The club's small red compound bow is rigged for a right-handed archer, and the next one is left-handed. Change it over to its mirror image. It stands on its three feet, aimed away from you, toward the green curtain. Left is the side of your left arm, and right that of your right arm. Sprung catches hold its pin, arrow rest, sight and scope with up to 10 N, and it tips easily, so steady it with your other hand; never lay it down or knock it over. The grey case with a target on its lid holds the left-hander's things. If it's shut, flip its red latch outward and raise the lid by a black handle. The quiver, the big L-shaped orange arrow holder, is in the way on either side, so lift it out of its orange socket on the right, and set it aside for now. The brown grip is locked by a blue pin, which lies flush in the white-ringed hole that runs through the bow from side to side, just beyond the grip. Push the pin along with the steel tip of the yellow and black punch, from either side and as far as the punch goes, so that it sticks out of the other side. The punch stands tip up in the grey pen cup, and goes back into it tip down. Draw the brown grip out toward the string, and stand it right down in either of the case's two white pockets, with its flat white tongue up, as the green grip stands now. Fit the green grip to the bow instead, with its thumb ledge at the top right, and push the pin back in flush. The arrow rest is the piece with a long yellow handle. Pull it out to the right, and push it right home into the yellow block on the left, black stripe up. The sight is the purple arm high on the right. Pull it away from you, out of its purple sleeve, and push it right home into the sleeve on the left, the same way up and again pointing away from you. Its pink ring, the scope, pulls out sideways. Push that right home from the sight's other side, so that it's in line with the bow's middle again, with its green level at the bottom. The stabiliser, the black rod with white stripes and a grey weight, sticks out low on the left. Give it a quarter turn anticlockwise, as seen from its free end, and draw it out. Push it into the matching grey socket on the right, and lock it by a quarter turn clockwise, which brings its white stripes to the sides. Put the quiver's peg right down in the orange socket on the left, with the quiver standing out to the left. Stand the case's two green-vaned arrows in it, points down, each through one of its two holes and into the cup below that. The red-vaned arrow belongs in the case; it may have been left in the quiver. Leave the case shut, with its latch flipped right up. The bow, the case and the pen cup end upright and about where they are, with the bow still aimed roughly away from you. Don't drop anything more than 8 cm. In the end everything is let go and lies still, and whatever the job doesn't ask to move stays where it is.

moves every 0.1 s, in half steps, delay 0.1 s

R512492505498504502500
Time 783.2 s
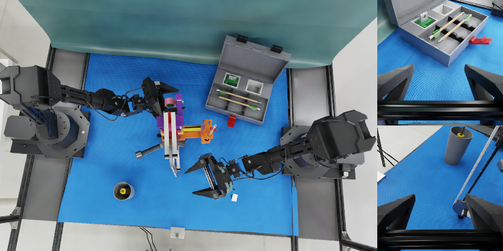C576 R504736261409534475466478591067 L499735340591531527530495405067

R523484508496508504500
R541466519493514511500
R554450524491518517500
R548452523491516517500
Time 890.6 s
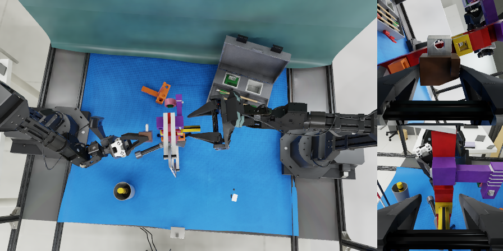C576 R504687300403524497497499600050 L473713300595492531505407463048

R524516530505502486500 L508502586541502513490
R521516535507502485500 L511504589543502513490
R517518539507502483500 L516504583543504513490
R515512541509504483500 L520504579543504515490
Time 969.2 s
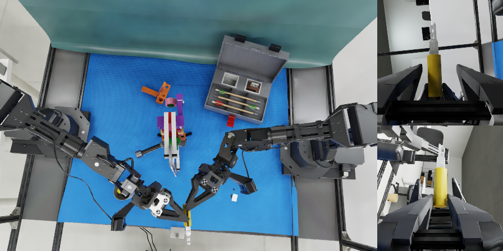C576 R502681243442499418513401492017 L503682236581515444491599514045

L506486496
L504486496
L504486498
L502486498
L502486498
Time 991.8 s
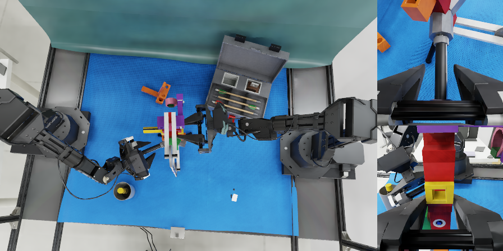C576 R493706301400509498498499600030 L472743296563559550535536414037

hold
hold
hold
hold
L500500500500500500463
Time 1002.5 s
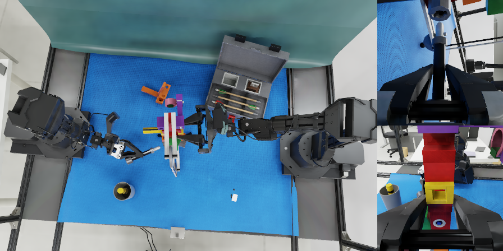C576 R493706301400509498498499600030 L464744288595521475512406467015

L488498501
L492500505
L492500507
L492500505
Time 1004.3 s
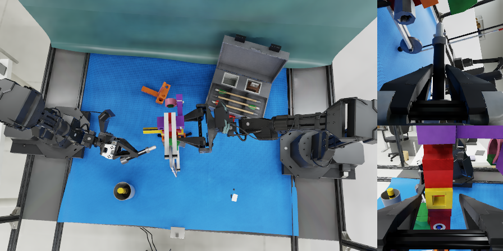C576 R493704301400506498498500600050 L463732288596508473498407463015

R500512500 L519448567515490479490
R510508499 L521456573515486481490
R520504501 L523464574513486483490
R530502500 L525466574513486485490
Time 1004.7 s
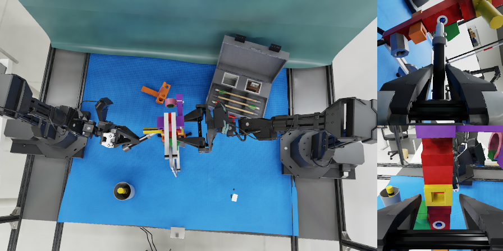C576 R493706301400508498498500600050 L465724299598500480491410457015

R524498500 L522472549509490487490
R534494500 L526470550511490487490
R546494503 L530470556513490487490
R554494504 L536464580515484483490
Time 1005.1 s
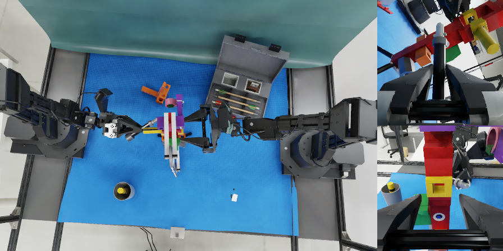C576 R497706301400508498498499600050 L468721309599496486490413452015

R540498503 L526472556511488487490
R535494507496504502500 L528474552511490489490
R535490515494508506500 L534474558511488489490
R540484521495510508500 L540470577513482487490
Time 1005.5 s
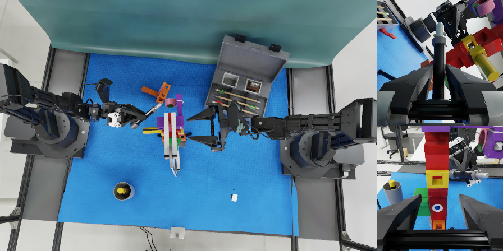C576 R503704302400507499499499600050 L471716319599490494488416447015

R529492518496508504500 L530478556511488489490
R528490522494510506500 L532472554511488489490
R530486528495512510500 L540466557513486487490
R533480538493516513500 L545460573515482485490
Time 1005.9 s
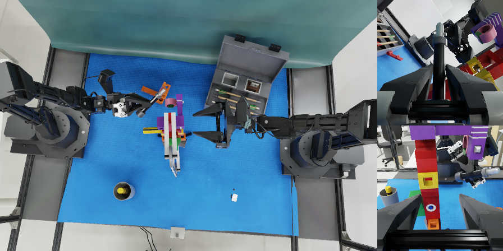C576 R508702306400502504504503600050 L476713329599485501488420442015

R524488526495512508500 L534472552511488489490
R526488526495512508500 L536466550509488487490
R530486530495514510500 L546454553511486483490
R535482538493516513500 L555446560513484479490
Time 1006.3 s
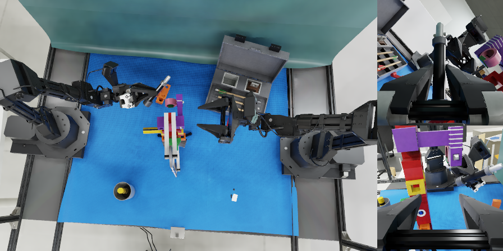C576 R511698311401496512512506599050 L481708338597478508488423437015

R526490526495512508500 L537460543511488485490
R524490524494512506500 L541454537511490483490
R528488528495514508500 L551444534511488479490
R533484536493516513500 L561432536510488475490
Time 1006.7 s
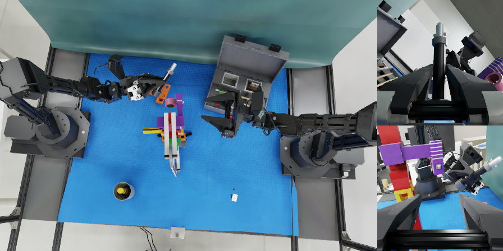C576 R515695317403490521519511598050 L487702345594469514486427433015

R526492526495510508500 L544448521509492481490
R526490526495512508500 L547446511507496479490
R528490530493514509500 L555438508508494475490
R533486536493516511500 L565426507508494471490
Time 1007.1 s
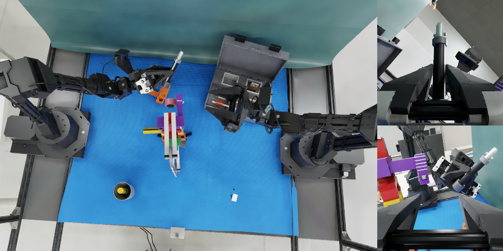C576 R519691322406484529526515595050 L494694350589459518482431430015

R524494526494510506500 L546444503507496479490
R524492526495510508500 L546442503506498477490
R528490530493514511500 L554436504506496473490
R533486536491516513500 L566426503506496469490
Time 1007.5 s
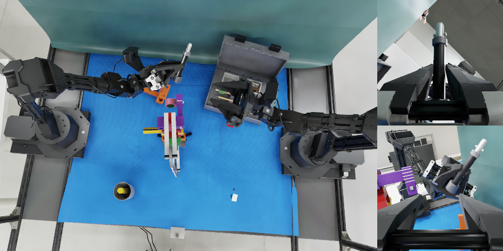C576 R522688328409479536533519593050 L502686352583448519476435428015

R537484539491518513500 L570426501506498466490
R537484541491518513500 L569426507503496464490
R535484540491516513500 L563430511504496466490
R533488540491516511500 L563434517504496466490
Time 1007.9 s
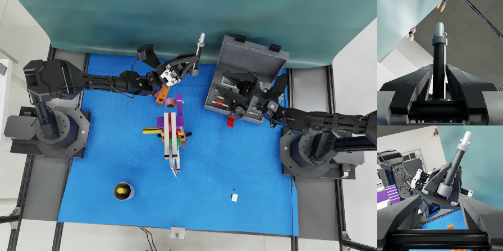C576 R528683335416473547540526588050 L513677354573434521467440427015

R535486540491518513500 L566436521504496466490
R533484538491516513500 L560438524504496466490
R533480540491516515500 L558440528504494466490
R535476544491518517500 L560440530504494466490
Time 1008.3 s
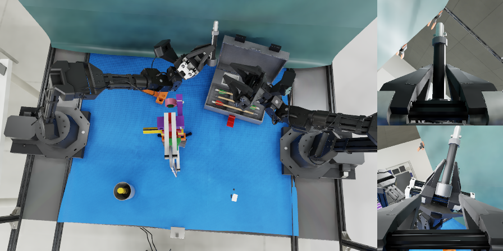C576 R533680342423469557547534582050 L524671359560423523460447426015

R527478536495516512500 L548446523504496470490
R524478532495514512500 L537450517502496476490
R522478530495512512500 L531452516502496478490
R506480528497508508500 L519454507503498484490
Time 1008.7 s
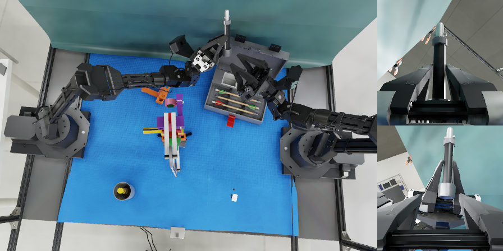C576 R538677348432467565551541575050 L533668365548416525455452424015

R492482525 L506460498503500488490
R485490515 L497460492503500492490
R483496513 L497462490504500494490
R483498513 L497462490504500494490
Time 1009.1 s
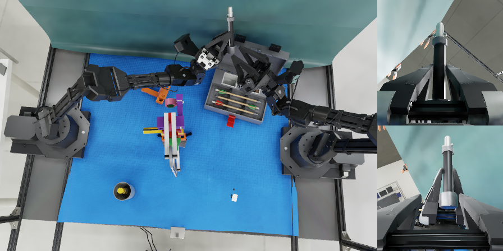C576 R538674352435465568553544573050 L535667366545414526454454424015

R481498511 L497462490504500494490
R483500511 L495466490504500494490
R487500509 L495476492
R487500509 L495480492
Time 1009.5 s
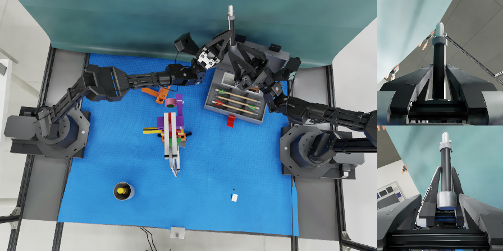C576 R536673354435465568552544573050 L535665366543413525454455424015

R485498509 L496482496
R487498509 L496484496
R490502507 L494484498
R494502502 L496486498
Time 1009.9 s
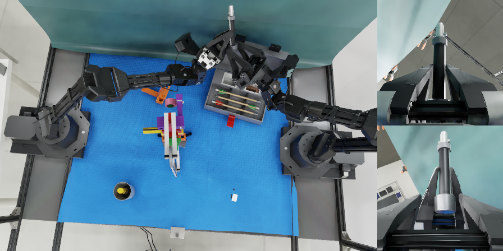C576 R534672356435465568553544573050 L535664365543413525454455424015

R496502500 L496490500
R494502500 L498496500
R496502500
R496502500
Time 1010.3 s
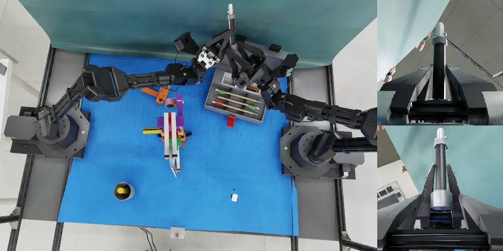C576 R534672356435465567552543573050 L534663365542413524453456423015

hold
hold
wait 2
R504502502502502502500
R508504501504502504500
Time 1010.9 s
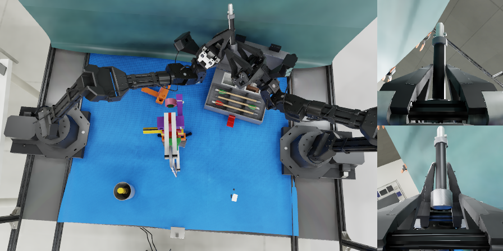C576 R534672356435465567552543573050 L534663365542413524453456423015

R508504501504502502460
R506506500502500500460
R502508498500500498464
R502510498500500498474
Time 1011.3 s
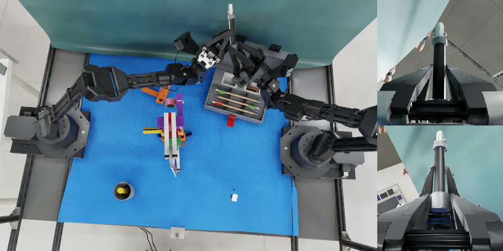C576 R534671357436462567552543574027 L534663365542413524453456423015

R502510496500500498474
R502510496500500498474
R502508498
R502508498
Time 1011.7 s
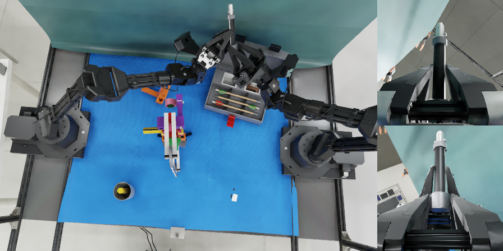C576 R534671356436462567552543574027 L534663365542413524453456423015

R500508498
R500508500
R498508498
R498508498
R498506500
R500506500
R500506500 L500500500500500500521
R498506500 L500500500500500500521
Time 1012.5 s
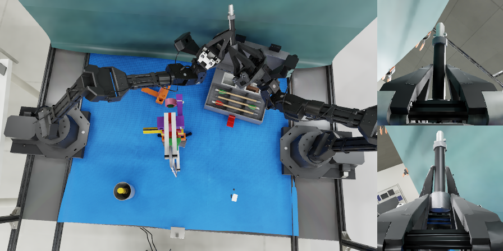C576 R535672356436462567552542574027 L534663365542413524453456423017

R498504500 L500500500500500500517
R500492498
R500492500
R500492500
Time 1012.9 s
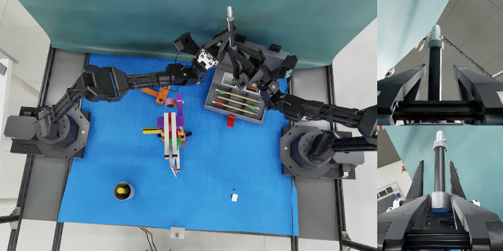C576 R534674356435464567553542574027 L534662365542412524453456423035

R500492500
R500492500 L496516496
R500492500 L487528493
R500494500 L477550488
R500494500 L469564486
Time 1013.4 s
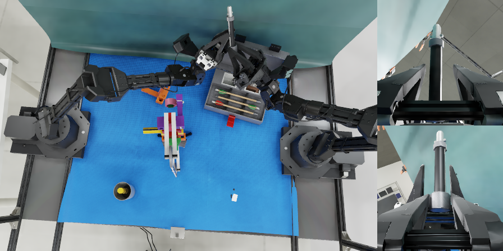C576 R534673356435464567553542574027 L533665364542412524453456423036

R503506488504500496490 L459546493502500506500
R506518475505502490490 L450522504503500512500
R505540458511504479490 L444488506507498520500
R502558444514506471490 L441472514512494525500
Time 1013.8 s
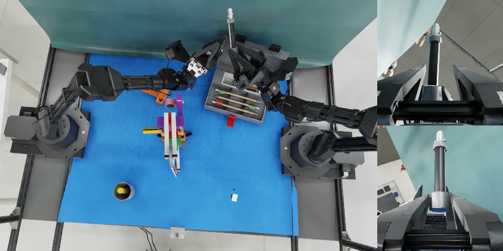C576 R535675354435464567556538574027 L526670362545414522454456423036

R501548456508504477490 L459480513509494519500
R501548456510504475490 L460500503510494523500
R502554452514506469490 L457518491512494531500
R500560444515508463490 L447528482515494535516
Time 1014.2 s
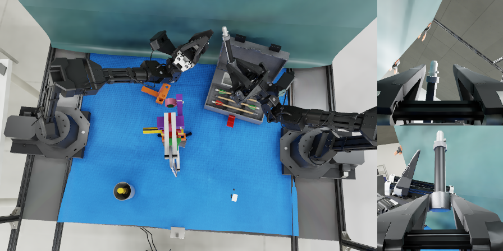C576 R534682347433469567564521574027 L518665362555418518460456419036

R496560442515506463490 L440542480517492537516
R496560446515506463490 L442556474517492537509
R496560450515508461490 L444566470517494537500
R498546466508506471490 L465554483510496525500
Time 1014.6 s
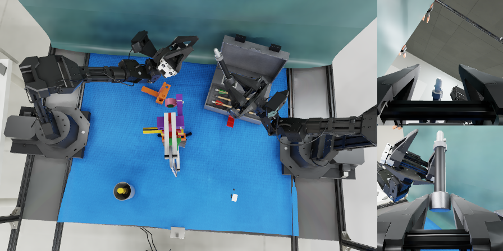C576 R533690337430476567570497572027 L507668357569428511471459414051

R500544468508504473490 L465560483510496523500
R502550466512506469490 L460570477512494527500
R500544468508504473490 L466562480510494523500
R499546462508504473490 L464562479510494523500
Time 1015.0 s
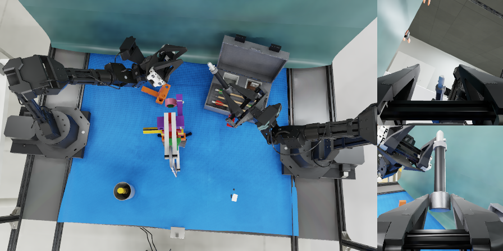C576 R532696332429483569571480568027 L501675351577437507477463410051

R501552458512506469490 L460572475510494527500
R501546460510504473490 L464568481508494525500
R503550458510502473490 L464572477510494527500
R505554456512506471490 L460578473512494529500
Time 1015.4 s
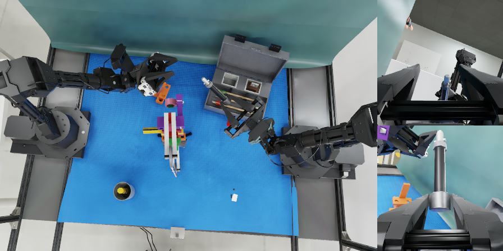C576 R531702325430489570569464563027 L494681346584445504483467407051

R505550458510504473490 L464574477510494527500
R507552453510504473490 L466578474508494527500
R506554451512504471490 L462582471510494529500
R505546454512504475490 L468578470508494525500
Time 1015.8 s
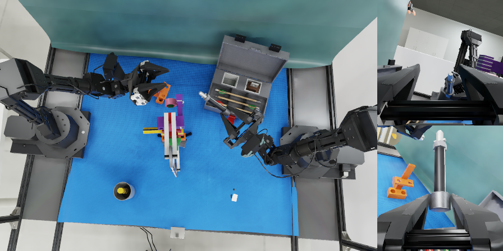C576 R532711318431495572563448557027 L488689340590456502489474404051

R502548450512504475490 L469578464508496527500
R506554449514506473490 L469584454510496529500
R505546454510504475490 L473574458508496527500
R504548452512504475490 L479574453508496529500
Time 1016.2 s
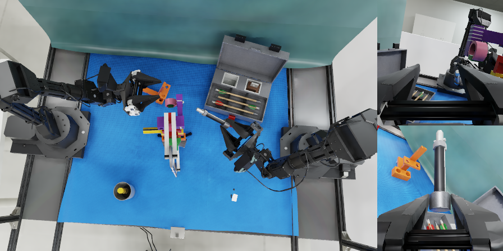C576 R532719309433501574555433551027 L482698334594467502495481402051

R506554449514506471490 L480578447510496531500
R505546458510504477490 L485570455508496527500
R505544458510504477490 L486570449506496530500
R505548458514506473490 L486574445508496533500
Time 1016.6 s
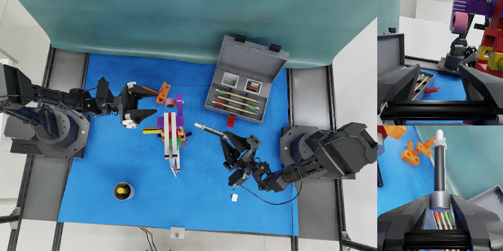C576 R532727301435506576544421543027 L480705325598478502499487401051

R503540462510504477490 L488568451506498530500
R501538464512504477490 L486570449506498532500
R502538468514506473490 L482576451508496533500
R502534472510504477490 L485572453506498532500
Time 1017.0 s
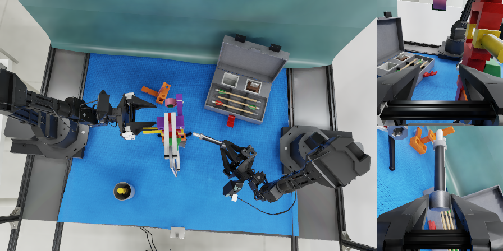C576 R532735295440510579531412535027 L478711316600491503502493400051

R498526476509502481490 L483568457506498530500
R499524484509502481490 L482566467508498527500
R497520486507502483490 L482564469508498527500
R499518488507502487490 L482558473508498523500
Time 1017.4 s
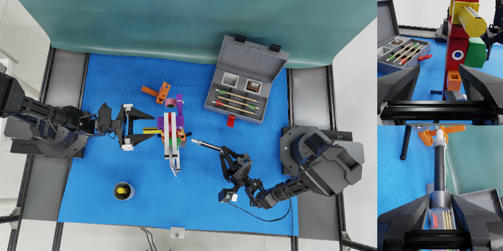C576 R532739291443512581520406528027 L477717308600502503503497400051

R499514490505502492490 L485552481505498520500
R499512492503500492490 L485548487505500518500
R502508494502500494490 L487548491507500518500
R500506494502500494490 L487548491507500518500
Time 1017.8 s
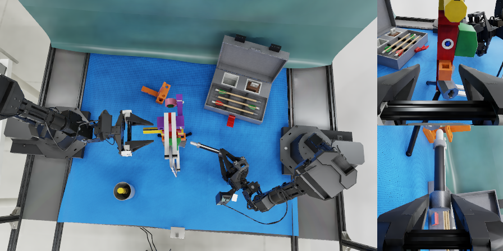C576 R531742289445513582513404524027 L476720305600508503504498400051

R500506494502500496490 L487546489507500518500
R499508492502500496490 L487546489507500518500
R502508494504500494490 L487544489507500516500
R502504496 L489538493505500514500
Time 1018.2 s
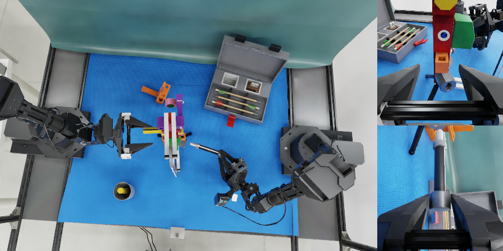C576 R531743288446514583509403523027 L475723303599513504504500400051

L492534499505500512500
L494534502505498510500
L494530502505498508500
L494530502505500508500
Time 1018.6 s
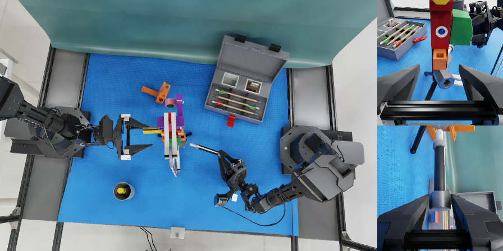C576 R531743288446514583508403522027 L474724302599514504504500400051

L494532500505500510500
L494526502505500508500
L494520502504500506500
L496512500
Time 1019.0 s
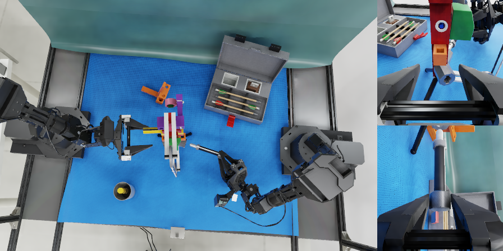C576 R531743288446514583508403522027 L474726302599516504504502400051

L498506500
hold
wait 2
R496500502 L514504501
R492500503500498502490 L528506502
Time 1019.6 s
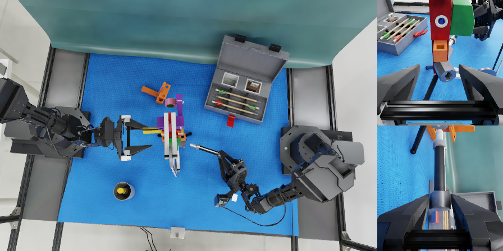C576 R531743288446514583508403522027 L474728302598518504504503400051

R490500505 L544502501
R492502507 L549498506
R495504508 L545500507
R495504510 L539498507
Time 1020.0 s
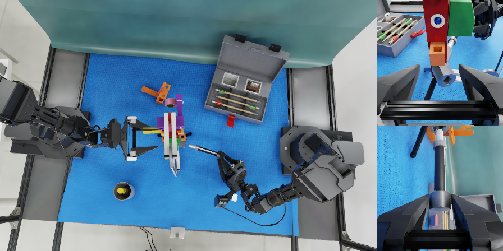C576 R530743288444513582509403522027 L479730301598518503503505400051

R495504508500500500490 L531496506
R495502508 L526496504
R497502508 L526494504
R497504508 L527494506496496498500
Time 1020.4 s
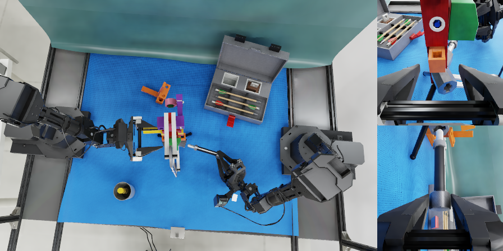C576 R529743288443513581509403522027 L483730301598518503502505400051

R497504510 L527494506
R497504510 L525494506
R499504508 L519492507
R499502508 L515492507
